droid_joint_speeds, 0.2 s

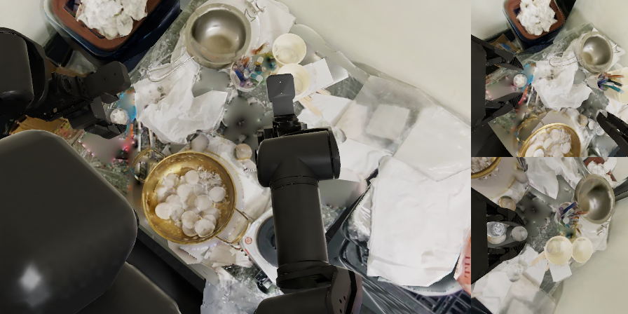R joints -34 -11 55 -69 -22 59 10, 450 -26 31, 24 26 -93, 74 -67 1, 38. L joints 12 54 -29 -114 43 49 10, 264 252 42, 31 -20 -93, -54 -84 0, 57. Camera 133 -174 1351, 16 14 -98, 64 -77 0

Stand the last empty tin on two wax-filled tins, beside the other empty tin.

[-0.01, -0.10, -0.09, -0.43, -0.11, 0.39, -0.06, 0.65, 0.00, 0.00, 0.00, 0.00, 0.00, 0.00, 0.00, 0.39]
